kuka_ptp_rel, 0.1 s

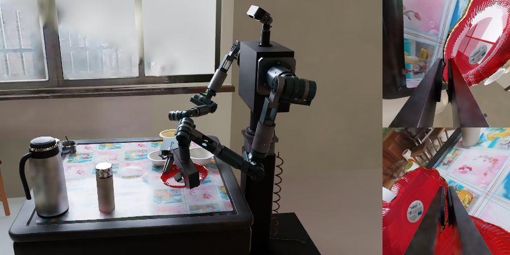R joints -60 101 39 -70 26 50 18, 460 183 107, 36 66 -66, 60 -70 -38, 3. L joints -99 -96 94 -115 -26 126 -38, 377 315 104, -11 -42 -90, 34 -87 37, 6. Camera 514 1777 889, -10 -93 -34, -99 10 0

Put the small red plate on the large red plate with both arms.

R: PTP_REL {A1 -2.48, A2 -2.66, A3 -0.25, A4 -5.84, A5 -3.64, A6 1.84, A7 4.25}
R: GRIP(0.0)
L: PTP_REL {A1 0.02, A2 -1.02, A3 2.74, A4 0.62, A5 0.56, A6 -0.24, A7 -0.01}
L: GRIP(0.0)
